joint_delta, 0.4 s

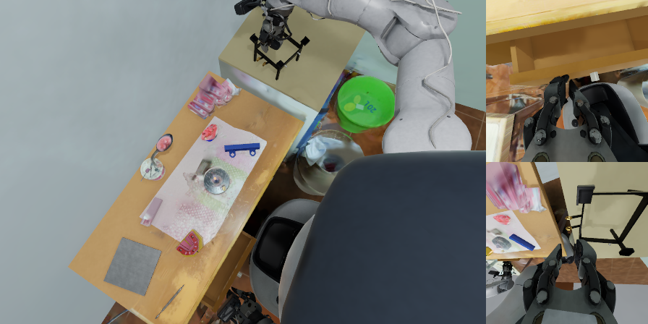R joints -24 -11 34 -74 0 14 85, 394 -543 261, 8 11 -99, -32 -94 -13, 25. L joints 33 -51 61 -113 -39 45 80, 164 201 40, 72 -20 -66, -27 -96 0, 0. Camera 228 -7 972, 10 -22 -97, -90 -43 0

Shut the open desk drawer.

R510500497576467430510501 L532510441567573485490500
